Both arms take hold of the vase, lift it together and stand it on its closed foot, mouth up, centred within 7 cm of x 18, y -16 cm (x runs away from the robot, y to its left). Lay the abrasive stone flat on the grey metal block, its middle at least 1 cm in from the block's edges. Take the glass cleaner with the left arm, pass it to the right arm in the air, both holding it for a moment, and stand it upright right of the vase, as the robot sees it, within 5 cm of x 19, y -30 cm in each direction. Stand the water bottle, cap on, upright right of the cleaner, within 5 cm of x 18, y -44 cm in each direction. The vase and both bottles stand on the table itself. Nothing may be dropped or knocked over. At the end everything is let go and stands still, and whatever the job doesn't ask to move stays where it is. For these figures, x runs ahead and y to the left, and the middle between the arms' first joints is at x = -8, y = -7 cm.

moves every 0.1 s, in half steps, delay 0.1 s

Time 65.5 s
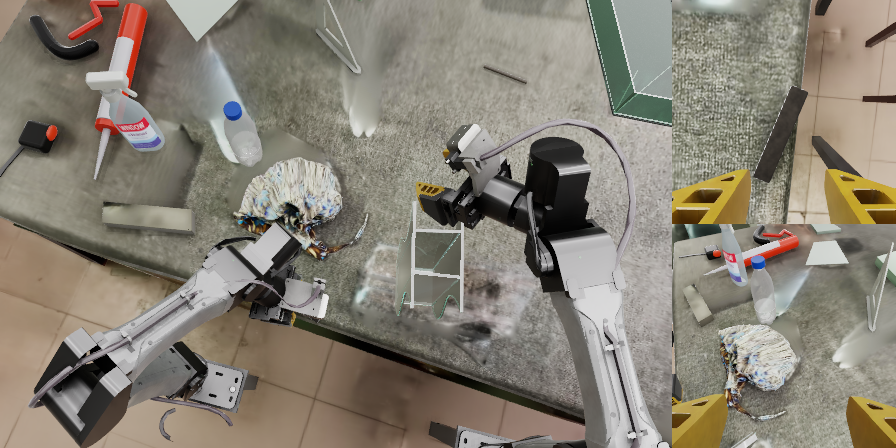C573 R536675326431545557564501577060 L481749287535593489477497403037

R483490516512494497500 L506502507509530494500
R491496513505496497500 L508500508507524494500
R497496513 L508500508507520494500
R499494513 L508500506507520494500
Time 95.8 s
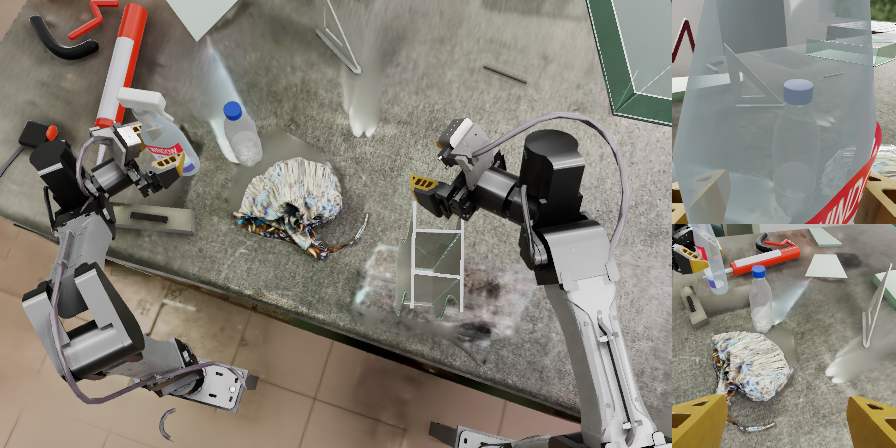C573 R534673328430543557561495579060 L430711354579510561562498421059

L572472448507516504490
L550474461509512504490
L552478467507512504490
L560482467505514503490
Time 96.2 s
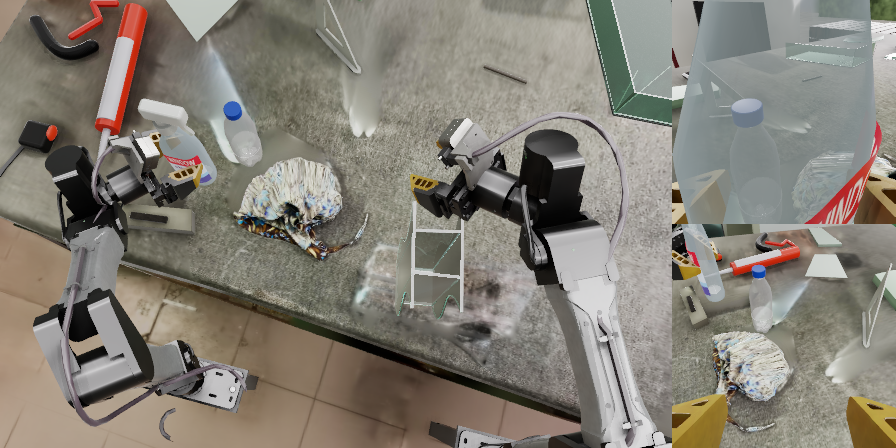C573 R534673328430543557561495579060 L441707347583509555555500417059

L577480461505516503490
L553482473505510503490
L551482482503508503490
L559484488501510504490
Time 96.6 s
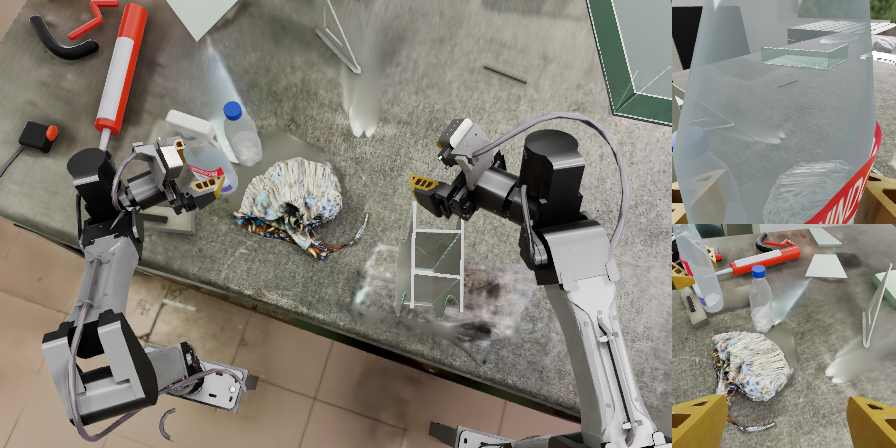C573 R534673328430543557561495579060 L451705342588509547547503412059

L575482486501514504490
L552482492502508501490
L551480500502508501490
L559478505503510503490
